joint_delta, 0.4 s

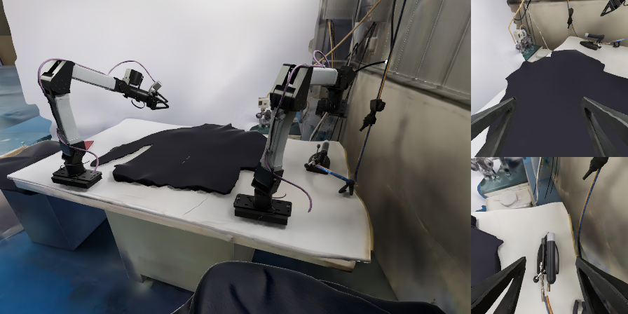R joints -34 104 97 -47 -15 -20, 417 -623 244, 61 -9 -79, -15 -99 0, 71. L joints -16 94 67 -6 38 22, 412 177 250, 48 -77 -43, -85 -53 -1, 89. Camera -651 -476 595, 85 23 -48, 26 -97 0

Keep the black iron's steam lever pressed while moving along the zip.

R497506498436517497501 L500500500500500500501
